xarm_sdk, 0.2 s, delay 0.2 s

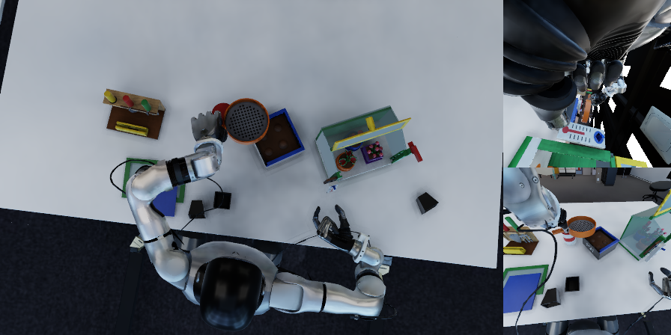R 219 -207 62, 95 29 7, 29 -96 3, 38, tips -14 -71 135, -14 -123 132, 0 -81 80, 14 -82 76, 29 -85 72. L 363 101 115, 15 -30 -94, 88 48 -1, 14, tips -5 78 131, -8 105 129, -1 80 80, 14 84 74, 31 84 74. Camera 85 -33 1461, 14 3 -99, 20 -98 0
right.set_servo_cartesian([219.1, -207.5, 62.2, 21.9, -85.5, 175.2])
right.set_gripper_position(351)
right.move_thumb(-13.5, -71.1, 135.2)
right.move_index(-13.7, -122.5, 132.4)
right.move_middle(-0.1, -80.9, 80.2)
right.move_ring(14.2, -82.1, 75.8)
right.move_little(29.0, -84.7, 72.4)
left.set_servo_cartesian([363.0, 101.3, 115.2, -179.2, 19.4, 119.1])
left.set_gripper_position(131)
left.move_thumb(-4.9, 78.3, 131.2)
left.move_index(-8.4, 105.4, 129.4)
left.move_middle(-0.5, 80.4, 79.5)
left.move_ring(14.3, 83.6, 74.0)
left.move_little(30.7, 84.2, 74.4)

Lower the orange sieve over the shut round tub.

right.set_servo_cartesian([219.2, -207.5, 62.3, 21.1, -85.5, 176.0])
right.set_gripper_position(373)
right.move_thumb(-13.4, -71.6, 135.1)
right.move_index(-13.6, -122.3, 132.4)
left.set_servo_cartesian([374.5, 158.8, 115.2, -180.6, 20.9, 122.8])
left.set_gripper_position(0)
left.move_ring(14.3, 83.6, 74.1)
